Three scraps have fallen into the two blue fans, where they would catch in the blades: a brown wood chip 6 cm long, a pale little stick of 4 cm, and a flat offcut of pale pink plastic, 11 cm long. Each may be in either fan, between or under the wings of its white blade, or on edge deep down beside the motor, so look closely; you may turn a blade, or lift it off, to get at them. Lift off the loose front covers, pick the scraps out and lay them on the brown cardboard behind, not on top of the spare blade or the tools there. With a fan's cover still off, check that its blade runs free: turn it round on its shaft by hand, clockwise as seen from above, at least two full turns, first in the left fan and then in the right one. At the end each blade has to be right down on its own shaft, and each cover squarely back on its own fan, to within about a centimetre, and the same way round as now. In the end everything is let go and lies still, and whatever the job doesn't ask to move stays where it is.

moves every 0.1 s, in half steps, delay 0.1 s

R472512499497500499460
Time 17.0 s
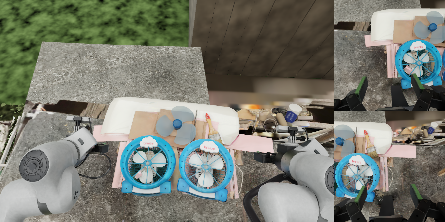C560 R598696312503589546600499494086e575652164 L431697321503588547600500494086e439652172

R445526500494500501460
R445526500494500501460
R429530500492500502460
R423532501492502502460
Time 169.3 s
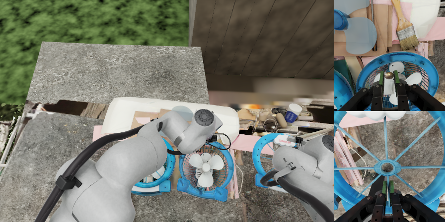C560 R635750308500600499597499477004e580625221 L542753347512599510599489487018e459635266

L429498516497502495490
L426500515495502496490
L415500519494502494490
L430500514
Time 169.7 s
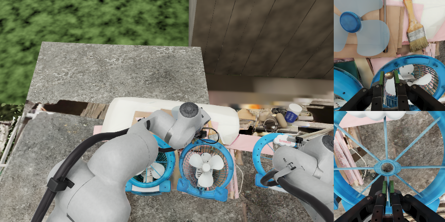C560 R635750308500600499597499477004e580625221 L533754351514599507598487487018e456635267

L428500514496500497490
L425500514494500497490
L415502519492500498490
L429500512495502498490
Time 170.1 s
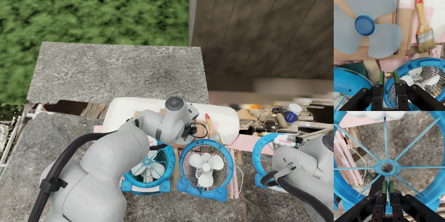C560 R635750308500600499597499477004e580625221 L523755355518598504598483488018e452634267

L423502513493502499490
L422502511490502499490
L413504516487502498490
L431502511490502499490
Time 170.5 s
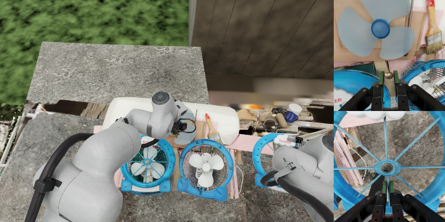C560 R635750308500600499597499477004e580625221 L512756360520598501597481489018e449634269

L431502515490502499490
L431502520489502497490
L423504526486502496490
L439506522489502497490
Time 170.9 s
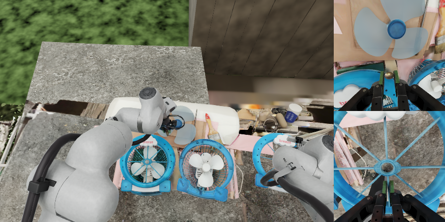C560 R635750308500600499597499477004e580625221 L501757363521598498597479489018e446634270

L438516525488502495490
L438526525485502494490
L431532529485502494490
L446526523486502496490
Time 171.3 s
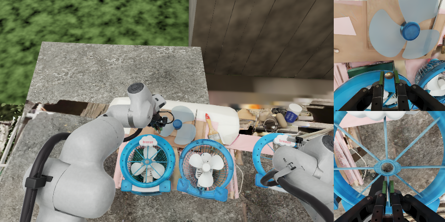C560 R635750308500600499597499477004e580625221 L489759368523597493597477490018e443636274

L449536523488502495490
L451544523485502494490
L444554526485502494490
L457546521488502495490
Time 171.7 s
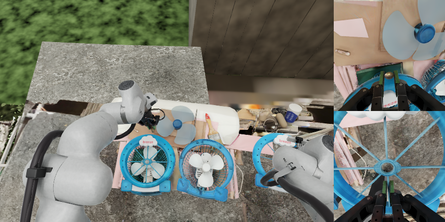C560 R635750308500600499597499477004e580625221 L480765371525596488596474491018e440640279

L455552522487502493490
L455558522485502494490
L453560522485502494490
L464546518488502495490
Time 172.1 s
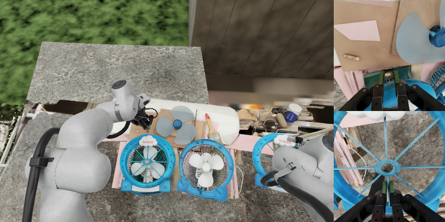C560 R635750308500600499597499477004e580625221 L473772374527595485596472493018e437645285

L475548513491502496490
L486546508493502499490
L490546503493502499490
L492536502
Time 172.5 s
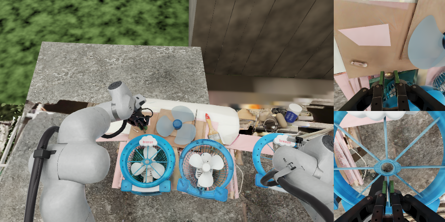C560 R635750308500600499597499477004e580625221 L469779376529594482595469494018e434650291

L492534502
L495530503
L495526503
L495526503
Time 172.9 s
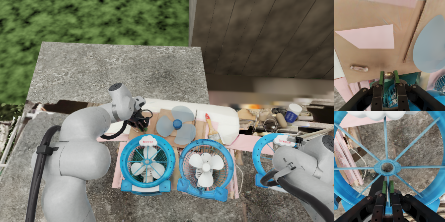C560 R635750308500600499597499477004e580625221 L469783376530593480595468495018e434653293

L495526503
L494528506
L494528506
L494522506
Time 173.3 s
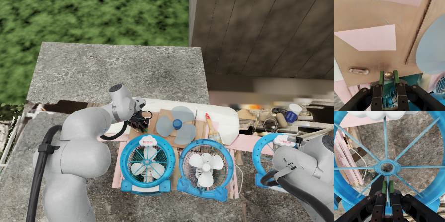C560 R635750308500600499597499477004e580625221 L469786376530593479595468495018e433654294

L494516506
L494512506502502504520
L494508506503502505520
L496508505502502504520
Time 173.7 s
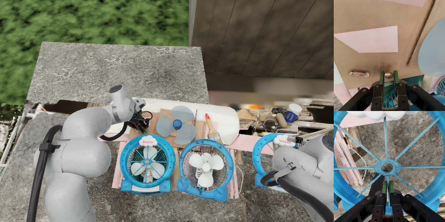C560 R635750308500600499597499477004e580625221 L469788376531593479595468495022e433655295

L498506501502504504512
L498504501
hold
hold
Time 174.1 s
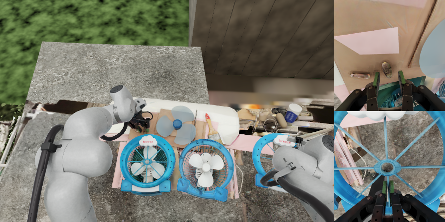C560 R635750308500600499597499477004e580625221 L469788377529594480595469493038e434655296

hold
hold
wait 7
L495470503
L488442507
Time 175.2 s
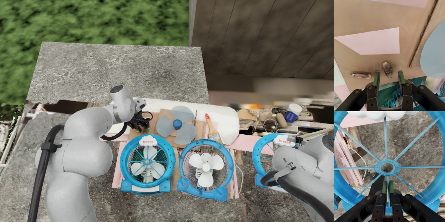C560 R635750308500600499597499477004e580625221 L469788377529594480595470493038e434655295

L490404503501504502462
L492374490502508504462
L501346477504514507465
L508332464505520509474
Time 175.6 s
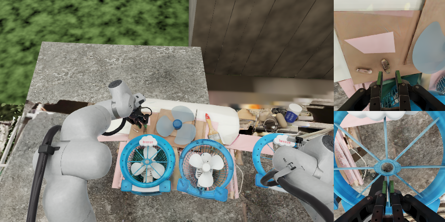C560 R635750308500600499597499477004e580625221 L468778380528594482595470490021e435651292

L531340440506524511483
L550358417509528511492
L561406400507524512500
L566448391506522511500
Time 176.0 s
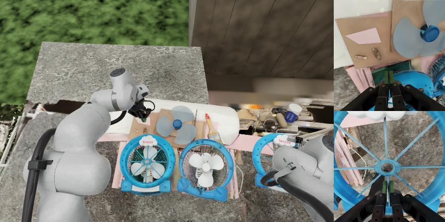C560 R635750308500600499597499477004e580625221 L475754376521597485594476476000e439641280

L561478391504518511500
L540494414502512508500
L538498424507510508500
L542498427507508508500
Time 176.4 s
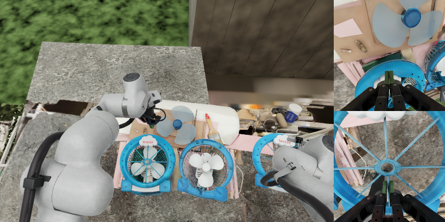C560 R635750308500600499597499477004e580625221 L484752366517597485592479468000e443635272

L551496419509510509500
L542494431507506508500
L543492428509506509500
L545492428509506509500
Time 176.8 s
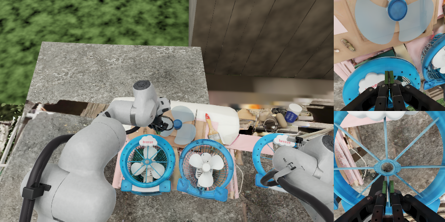C560 R635750308500600499597499477004e580625221 L492752357514598486590481461000e446633267

L551494422509508509500
L539494433507504508500
L540494432509504509500
L542494431509506509500
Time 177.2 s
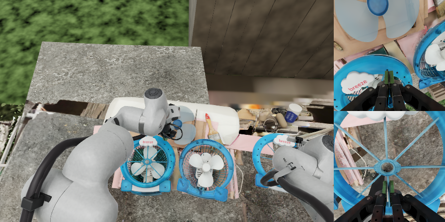C560 R635750308500600499597499477004e580625221 L501752349511599488588485455000e448631262

L550494425509508509500
L538494436509504509500
L540494435509504509500
L541494434509506509500
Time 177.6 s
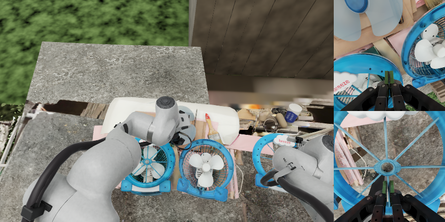C560 R635750308500600499597499477004e580625221 L511752340508599491585489449000e451630257

L549496427509508509500
L537496439508504507500
L539496438508504507500
L540498437511506508500
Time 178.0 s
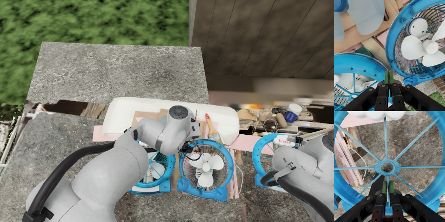C560 R635750308500600499597499477004e580625221 L519752332505600493582492444000e452629253

L547498433511508508500
L537498443510504506500
L537508443508502507500
L535516444508500507500
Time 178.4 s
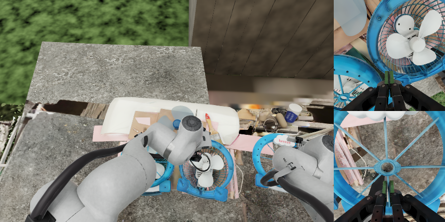C560 R635750308500600499597499477004e580625221 L527752324503600496579495439000e454629251

L537524443507500505500
L537526448506500503500
L531530458
L524532469
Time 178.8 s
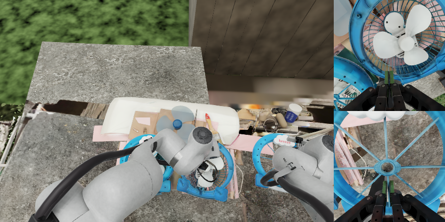C560 R635750308500600499597499477004e580625221 L534755316500600499577499437000e456629250

L516532475
L513528479
L511524483
L511520483
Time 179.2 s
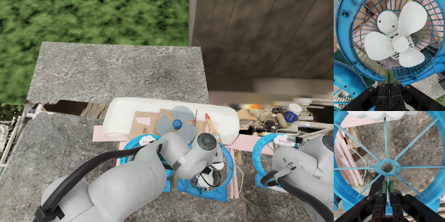C560 R635750308500600499597499477004e580625221 L537758313500600500577500436000e457630252

L509518484
L511518483
L509518484
L506514485
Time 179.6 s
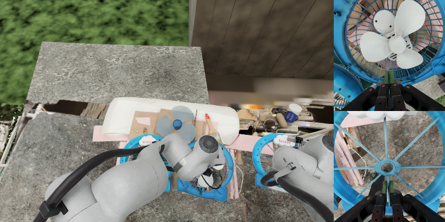C560 R635750308500600499597499477004e580625221 L538760312500600500577500436000e458630254

L503510489
L501506493
L499504494
L499502494
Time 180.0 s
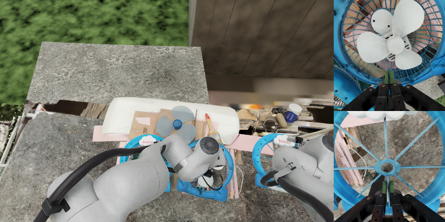C560 R635750308500600499597499477004e580625221 L539762311500600499577500436000e458631255

L499502494
L499502494
L497502495
L496502497
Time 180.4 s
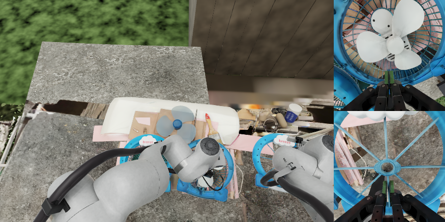C560 R635750308500600499597499477004e580625221 L539762311500600500578500438000e458631255

hold
hold
hold
hold
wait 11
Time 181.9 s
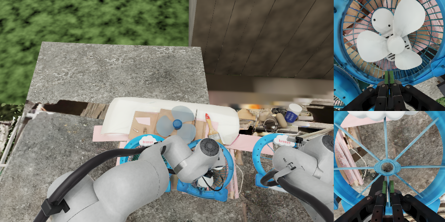C560 R635750308500600499597499477004e580625221 L539762310500600500579500438000e458631255

hold
L500530500
L501560502
L503560501
L500570509
L497570520
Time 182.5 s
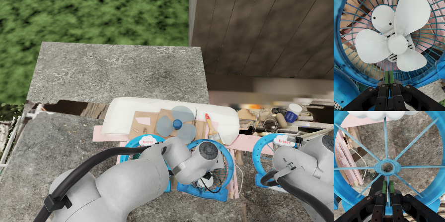C560 R635750308500600499597499477004e580625221 L537768310499600502578502437000e459632258

L492554548
L488538570
L494522567
L517510577
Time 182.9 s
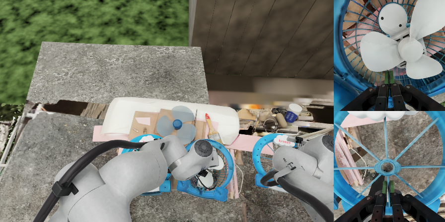C560 R635750308500600499597499477004e580625221 L534773316499600502579501438000e459634263

L537506580
L551506588496504500500
L542510568493504504500
L555514554491504505500
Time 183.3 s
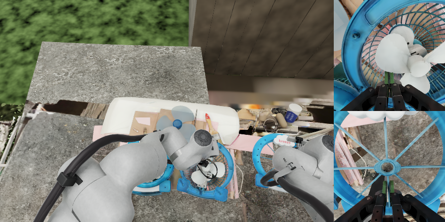C560 R635750308500600499597499477004e580625221 L538771327502600503579501439000e460636268

L573516542491502505500
L590514539493502504500
L574516530494502506500
L575520511494500506500
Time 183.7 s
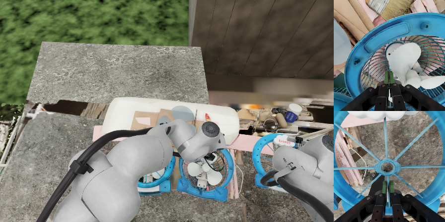C560 R635750308500600499597499477004e580625221 L547769333503600502578499438000e463641274

L577524494495498507500
L588522481495498507500
L569522485495498507500
L558524468495498507500
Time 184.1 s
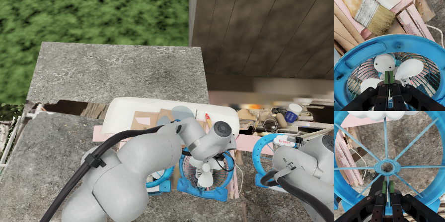C560 R635750308500600499597499477004e580625221 L558769331503600502577499437000e468644277

L546526454495496507500
L543528437498496508500
L531524449498496508500
L510524440498498508500
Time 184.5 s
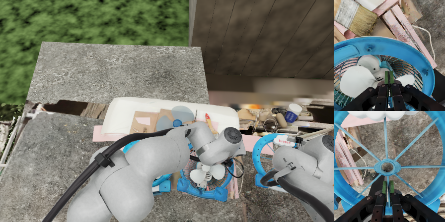C560 R635750308500600499597499477004e580625221 L567770322503600501578498437000e472646276

L490526432498498508500
L474528420498498508500
L476520436
L457514439
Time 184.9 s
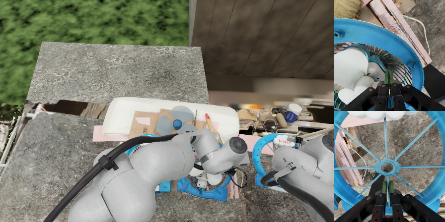C560 R635750308500600499597499477004e580625221 L567773312500600499577499437000e473645273

L438510445
L420512441
L431508453
L422504470
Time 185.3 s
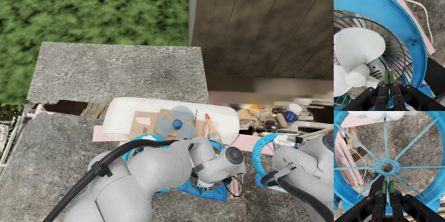C560 R635750308500600499597499477004e580625221 L561774306499600500577501436000e471641270

L414502485499494498500
L401504495497494499500
L421502498
L427500517
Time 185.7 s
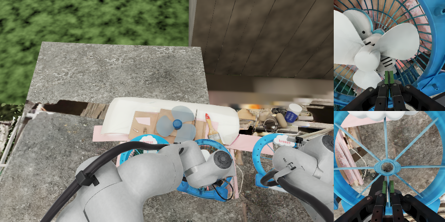C560 R635750308500600499597499477004e580625221 L549775304499600501578501438000e466637265

L434496534
L433496548
L449498540
L467496552
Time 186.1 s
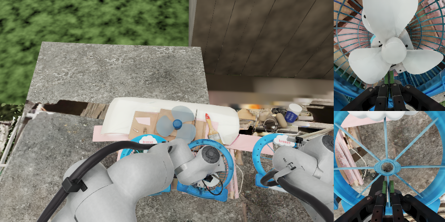C560 R635750308500600499597499477004e580625221 L538775311498600501579502438000e462635264

L485496563
L494494581
L500496566
L522500565495502498500
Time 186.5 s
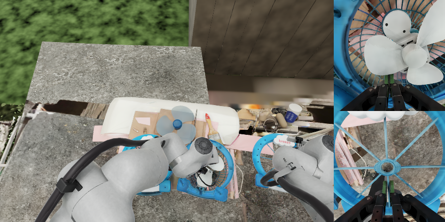C560 R635750308500600499597499477004e580625221 L535772321500600503579502438000e460635265

L542506564491502500500
L557508571492502502500
L550512557490502503500
L564516545491502505500
